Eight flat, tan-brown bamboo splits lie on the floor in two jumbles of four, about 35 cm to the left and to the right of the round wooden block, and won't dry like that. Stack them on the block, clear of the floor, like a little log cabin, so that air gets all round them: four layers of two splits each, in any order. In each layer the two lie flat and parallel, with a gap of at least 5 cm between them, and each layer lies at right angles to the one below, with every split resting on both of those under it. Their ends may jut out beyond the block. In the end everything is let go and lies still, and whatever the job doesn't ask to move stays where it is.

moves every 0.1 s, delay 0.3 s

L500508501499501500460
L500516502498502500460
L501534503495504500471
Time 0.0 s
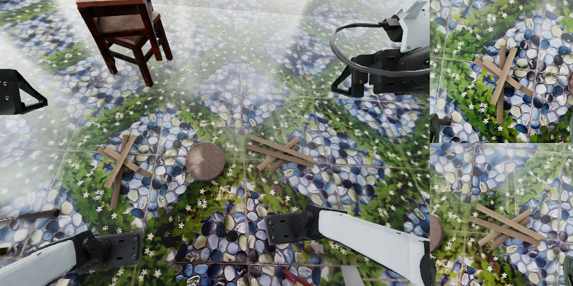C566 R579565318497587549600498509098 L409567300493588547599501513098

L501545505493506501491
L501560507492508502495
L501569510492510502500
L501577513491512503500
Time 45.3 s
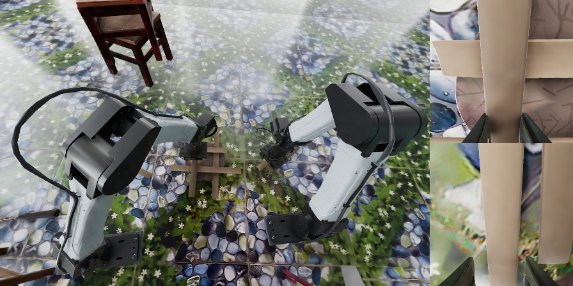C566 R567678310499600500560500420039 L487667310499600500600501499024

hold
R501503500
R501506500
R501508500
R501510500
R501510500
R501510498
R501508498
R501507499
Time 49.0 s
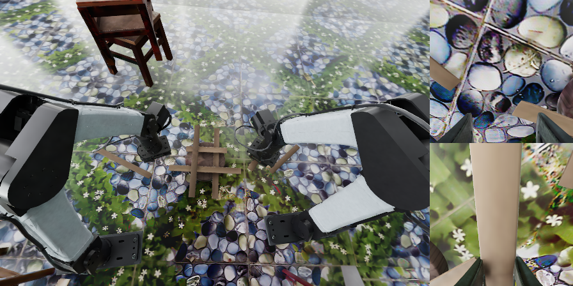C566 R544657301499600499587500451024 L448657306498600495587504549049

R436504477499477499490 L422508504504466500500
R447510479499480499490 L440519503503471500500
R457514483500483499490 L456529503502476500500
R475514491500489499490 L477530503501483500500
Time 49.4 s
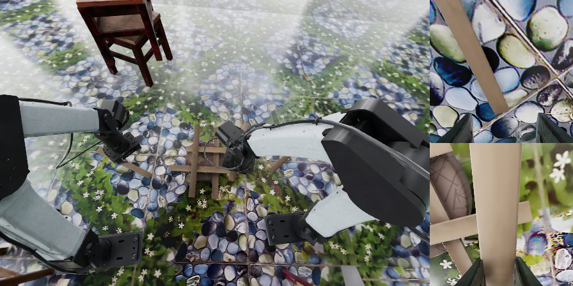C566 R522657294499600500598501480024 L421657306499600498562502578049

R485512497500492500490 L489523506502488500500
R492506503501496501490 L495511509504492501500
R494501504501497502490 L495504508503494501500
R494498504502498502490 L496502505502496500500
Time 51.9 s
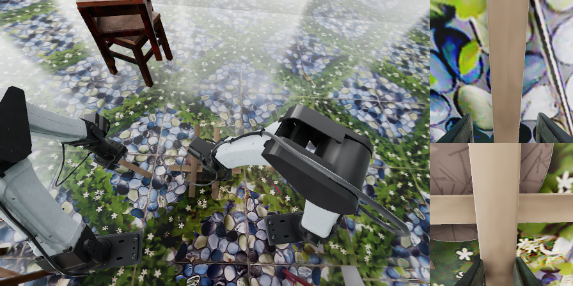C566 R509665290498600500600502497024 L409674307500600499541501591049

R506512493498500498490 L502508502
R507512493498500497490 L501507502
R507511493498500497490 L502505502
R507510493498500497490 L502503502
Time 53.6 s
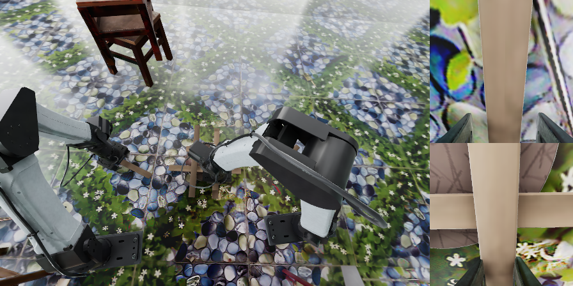C566 R510669288500600499600500498024 L409679307499600500541501591049

L500500500500500500477
L500500500500500500477
L500500500500500500477
R500495500 L500494500
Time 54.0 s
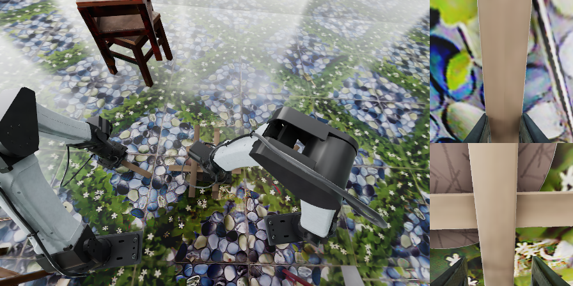C566 R510669288500600499600500498049 L409679307499600500541501591024

R500489500 L500489500
R502477501 L500475500
R504465502500501500500 L500461500
R518460508501506501500 L507444503500514500490
R532462513501511501500 L513435505501528500490
R549474516500514500500 L531443505500543500490
R557484516499515499500 L545453505499552500490
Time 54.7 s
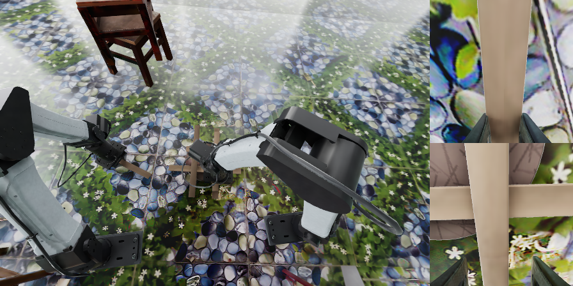C566 R511663288500600499600500497049 L410672307500600499542501591024

R557490515499513499500 L556468506498556500490
R553491517500512500500 L559478506498557500490
R551492518501511501500 L559483509500556500490
R550492519501510501500 L558486512501556499490
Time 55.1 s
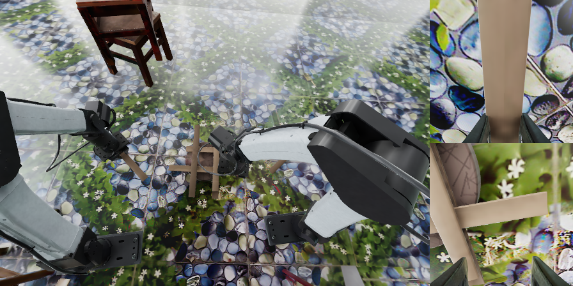C566 R528658294500600499597499476049 L423658309500600500577501564024

R550493519501509501500 L559489514502555499490
R549493521502509501500 L559492514501556499490
R550494520502508501500 L559496511500556500490
R550494519502508501500 L559497509499556501490
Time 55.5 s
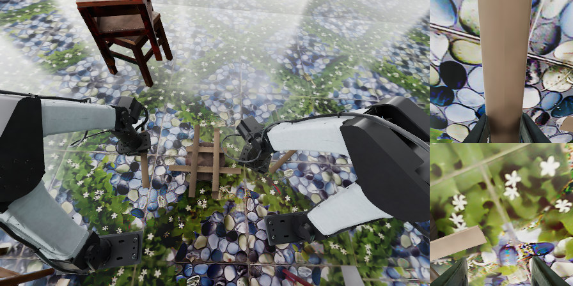C566 R546657300501600497591498459049 L443655311500600500599500512024

R551494520502508501500 L559496509500556501490
R550495521503508501500 L559495510500556500490
R550498523503508501500 L558496510500557500490
R550502524502508500500 L558496510499557501490
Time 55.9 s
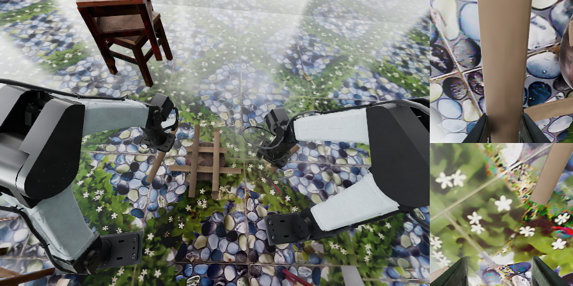C566 R564657305500600497583499444049 L463655315500600501591500458024

R548511523501508500500 L558499508499557501490
R546517523502509500500 L558501507499558501490
R534522520503507500500 L548504504499551501490
R524525517504506500500 L539506503499545502490
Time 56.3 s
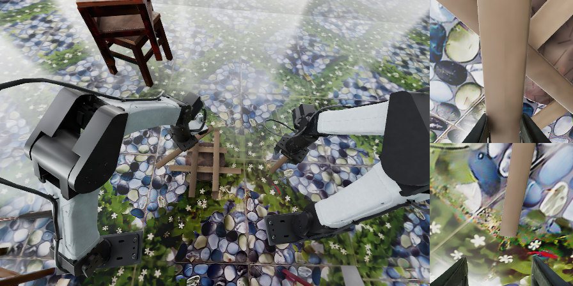C566 R581659311499600497573499432049 L483656319501600502555501416024

R512519514504503500500 L522507500498533502490
R506513514505502500500 L511507500499525502490
R504504515505501500500 L503503500499516501490
R503500514505500500500 L501499501500510501490
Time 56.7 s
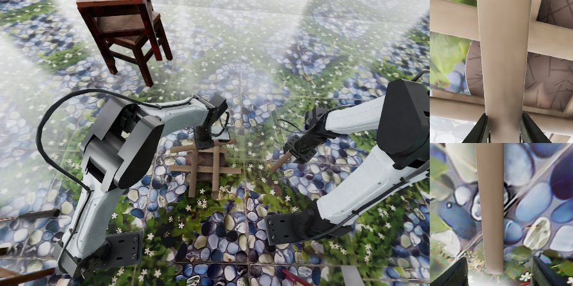C566 R589668312499600495566497425049 L498659321501600501513501401024

R502498511503500500500 L502496503500506500490
R502498509 L502496503500504500490
R502498508 L502496503500504500490
R502498507 L502497502500503500490
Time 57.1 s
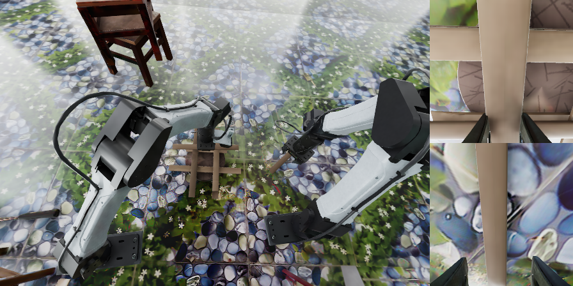C566 R590669314499600498566499425049 L498661320500600500502500400024

R501498506 L501497501
R501499503
hold
hold
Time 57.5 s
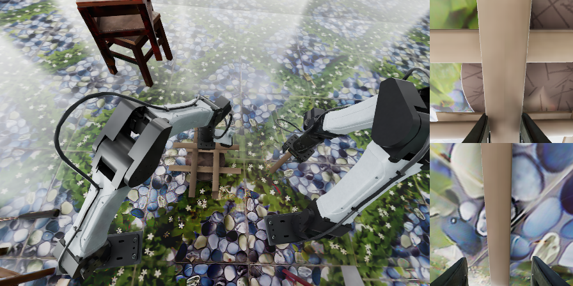C566 R590669316500600499566500425049 L499660321501600500499500400024

hold
hold
hold
R499509500 L501505501
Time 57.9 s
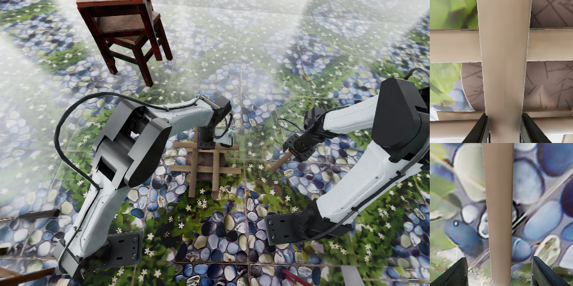C566 R591669316500600499565500424049 L498660321500600499499500400024

R500516499 L501509501
R501521499 L500511501
R501517501 L501510502
R501513503 L501508503
R501510503 L501507503
R501510502 L501507503
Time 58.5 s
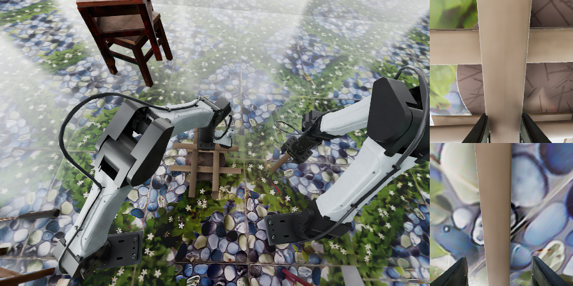C566 R591674315499600497565499424049 L498662320499600498499498400024

R500510501 L501507502
R500509501 L500507502
R500508501 L500507501
R500507501 L500507501
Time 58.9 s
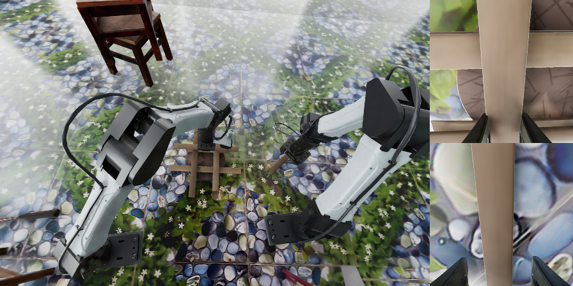C566 R591678315499600498565499424049 L499663321500600499499499400024

R500505501 L500506501
R500503501 L499505500
L499504500
L499504500
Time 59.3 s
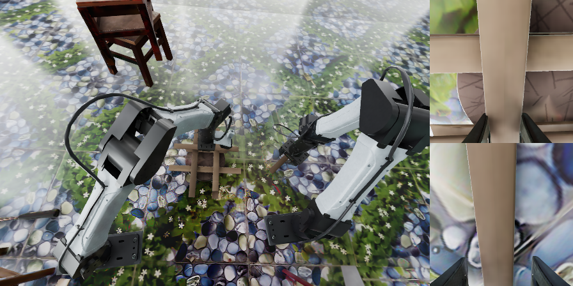C566 R591680315499600499565500424049 L499664321500600499499499400024

L499504500
L499504499
L498503499
L498502499
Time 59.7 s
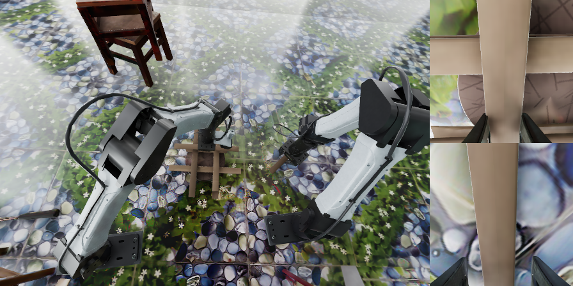C566 R591680316499600499565500424049 L499665321501600500499500400024

hold
hold
hold
R500500498
